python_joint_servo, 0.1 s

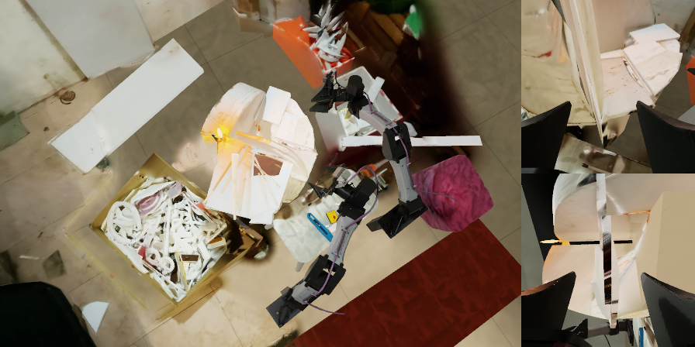R joints -10 147 116 21 -65 81, 615 -252 163, 58 81 -7, -3 -6 -100, 87. L joints -66 110 89 -1 -81 -23, 337 -36 253, 96 27 -7, 27 -96 1, 87. Camera 196 337 1480, 22 -16 -96, -59 -81 0
right.servo_j([-0.182, 2.560, 2.027, 0.366, -1.129, 1.410])
right.gripper.move(0.087)
left.servo_j([-1.152, 1.922, 1.545, -0.023, -1.406, -0.399])
left.gripper.move(0.087)

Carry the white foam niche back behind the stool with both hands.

right.servo_j([-0.170, 2.609, 2.082, 0.432, -1.166, 1.504])
left.servo_j([-1.144, 1.972, 1.598, 0.034, -1.452, -0.320])
